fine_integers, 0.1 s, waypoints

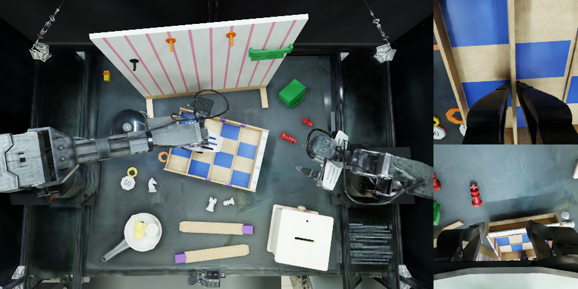R 55 -265 132, 15 54 -83, -92 37 8, 59. L 98 57 71, 2 6 -100, -24 -97 -6, 4. Camera 15 -2 855, 11 -1 -99, 0 -100 1
5453,-26540,13225,-14523,22076,5405,5860,9779,5743,7063,-30576,3730,-252,378

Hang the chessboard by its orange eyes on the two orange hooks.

5452,-26509,13278,-14487,22099,5377,5860,9586,5007,10951,-30009,4423,-1464,0
